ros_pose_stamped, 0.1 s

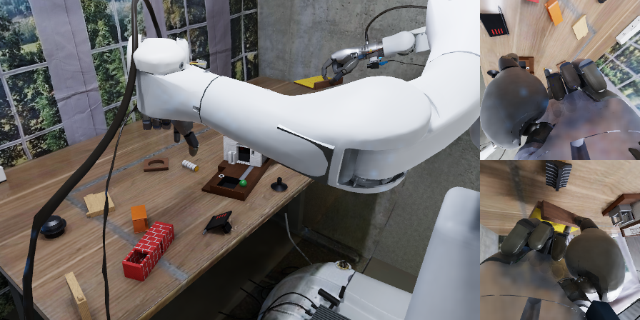R 465 -430 149, 22 46 -86, -91 41 -1, 9, tips -63 -151 225, -62 -168 225, -38 -144 129, -10 -143 128, 2 -156 117. L 457 361 201, 0 1 -100, 94 -34 0, 63, tips -73 127 224, -72 203 225, -30 148 125, -9 148 127, 6 160 114. Camera -58 863 550, 51 -71 -48, -81 -58 0
right_pose: {position: {x: 0.4647, y: -0.4303, z: 0.1487}, orientation: {x: -0.523, y: 0.811, z: 0.139, w: 0.223}}
right_gripper: {position: 0.0089}
right_thumb: {thumb_x: -0.0629, thumb_y: -0.1509, thumb_z: 0.2253}
right_index: {index_x: -0.0621, index_y: -0.1680, index_z: 0.2249}
right_middle: {middle_x: -0.0383, middle_y: -0.1437, middle_z: 0.1287}
right_ring: {ring_x: -0.0105, ring_y: -0.1432, ring_z: 0.1284}
right_little: {little_x: 0.0017, little_y: -0.1560, little_z: 0.1170}
left_pose: {position: {x: 0.4565, y: 0.3614, z: 0.2011}, orientation: {x: -0.819, y: -0.573, z: -0.004, w: 0.003}}
left_gripper: {position: 0.0634}
left_thumb: {thumb_x: -0.0730, thumb_y: 0.1268, thumb_z: 0.2245}
left_index: {index_x: -0.0720, index_y: 0.2029, index_z: 0.2246}
left_middle: {middle_x: -0.0303, middle_y: 0.1484, middle_z: 0.1245}
left_ring: {ring_x: -0.0090, ring_y: 0.1482, ring_z: 0.1270}
left_little: {little_x: 0.0064, little_y: 0.1599, little_z: 0.1137}

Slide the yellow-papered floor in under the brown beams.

right_pose: {position: {x: 0.4540, y: -0.3952, z: 0.1587}, orientation: {x: -0.561, y: 0.784, z: 0.149, w: 0.220}}
right_gripper: {position: 0.0000}
right_thumb: {thumb_x: -0.0629, thumb_y: -0.1508, thumb_z: 0.2254}
right_index: {index_x: -0.0620, index_y: -0.1678, index_z: 0.2248}
right_middle: {middle_x: -0.0383, middle_y: -0.1437, middle_z: 0.1286}
left_pose: {position: {x: 0.4560, y: 0.3611, z: 0.2006}, orientation: {x: -0.820, y: -0.573, z: -0.004, w: 0.003}}
left_gripper: {position: 0.0655}
left_index: {index_x: -0.0719, index_y: 0.2027, index_z: 0.2247}
